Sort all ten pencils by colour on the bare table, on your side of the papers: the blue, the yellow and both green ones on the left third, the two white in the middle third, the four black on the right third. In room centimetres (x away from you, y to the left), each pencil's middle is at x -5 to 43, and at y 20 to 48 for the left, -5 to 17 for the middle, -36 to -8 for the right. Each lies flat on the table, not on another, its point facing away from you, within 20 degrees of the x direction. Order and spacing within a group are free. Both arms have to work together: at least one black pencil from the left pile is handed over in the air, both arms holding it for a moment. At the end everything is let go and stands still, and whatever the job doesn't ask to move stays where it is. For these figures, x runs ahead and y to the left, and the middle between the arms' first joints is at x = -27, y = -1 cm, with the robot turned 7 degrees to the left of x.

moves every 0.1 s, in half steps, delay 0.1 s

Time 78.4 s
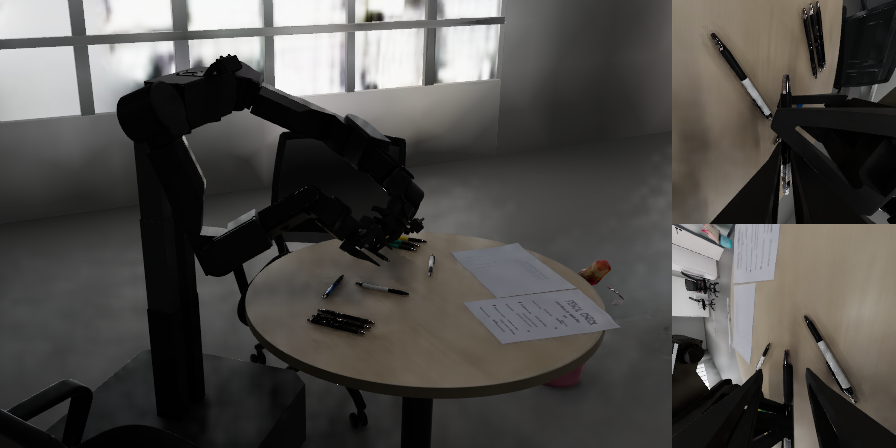C520 R532676680575566506440571464048e431669664 L524675688447571453440430462010e515616777

R500506502 L506490501
L506494501
L504494501
L504494501
L504496501
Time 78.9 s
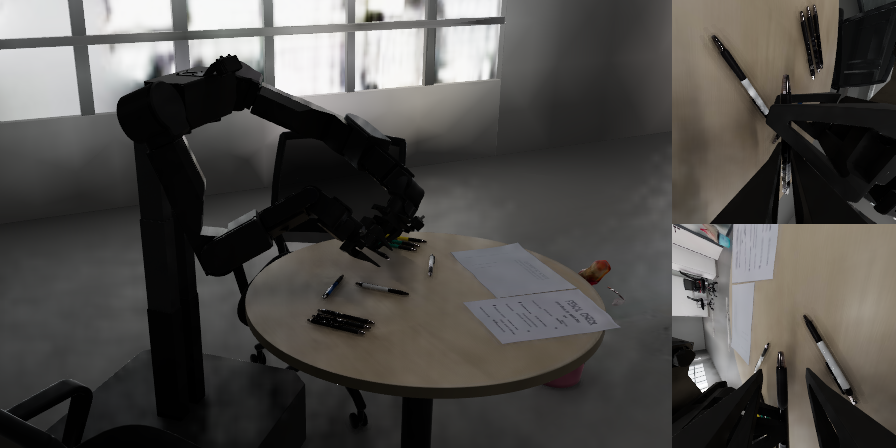C520 R532677680574567505439571464048e431669664 L524675688447570452440429463010e515616778

L504498501
L502498500
L504498501
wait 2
R500500500500500500460
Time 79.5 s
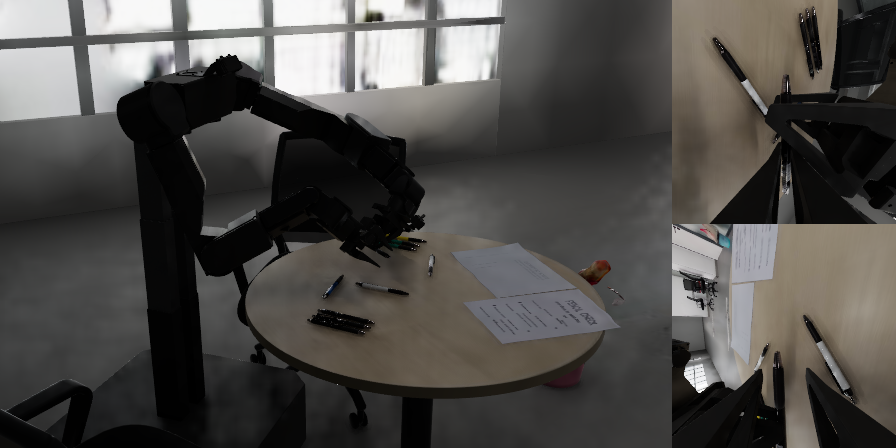C520 R532677680574567505439571464048e432669664 L524674688447570452440430463010e515615778

R500498500500500500460
R500498500500500500467
R498502500500500502488
R498502500500500500492
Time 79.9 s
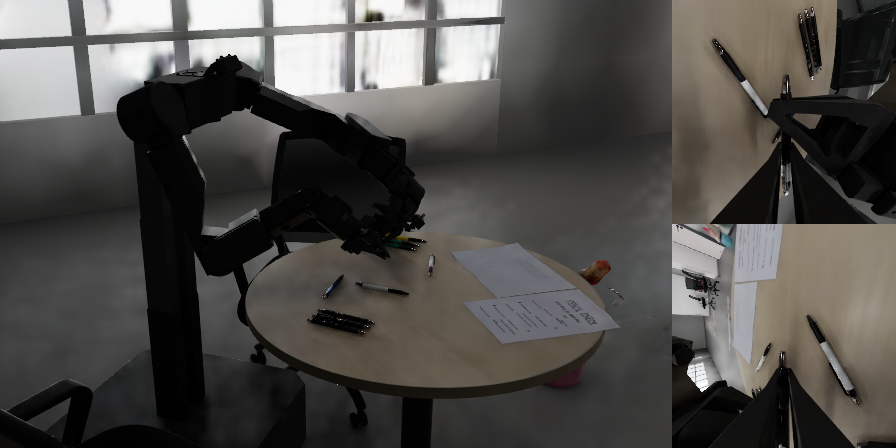C520 R533676680575566506440571463010e432669664 L524674688447570452439430463010e515615778

R498502500500500500492
R498502500500500500492
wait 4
R498502500500500500506 L498502500500500500514
L498502500500500500511
L498502500500500500507
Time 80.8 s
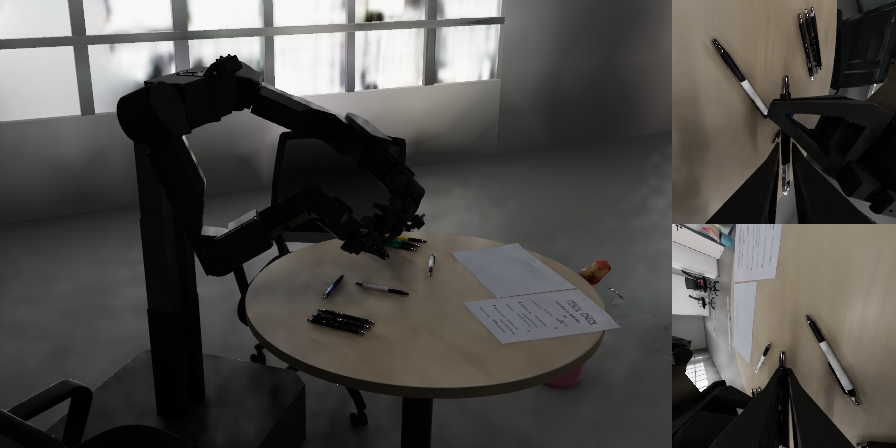C520 R532677680575566506440571463010e432669664 L524674688447570452440430463020e515615778

R504494499
R504494499
R504494499
R494504489 L511488506
R485516477 L522474512
R479524456494496509500 L532468527
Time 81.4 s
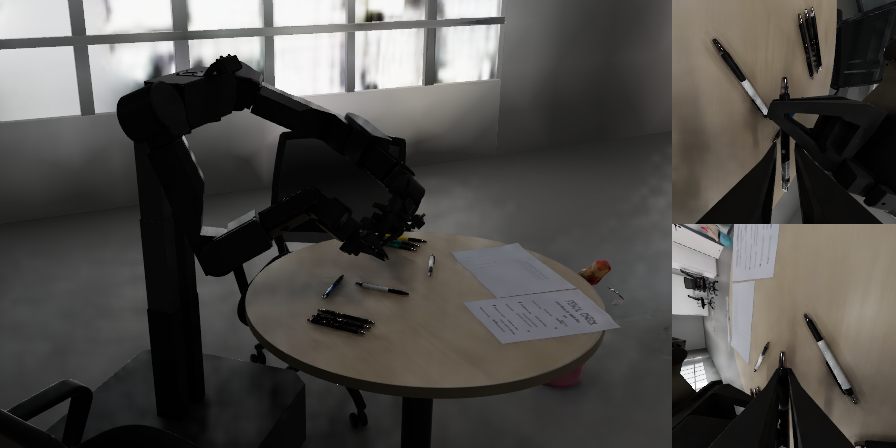C520 R532678680575566506440571462010e431669661 L524673689447570452440429464020e515614779

R477524440491490517500 L542466543
R486510423481484517500 L545480562508496491522
R493502418479482519500 L542490567513498482522
R491508416476480522500 L536496569517500472513
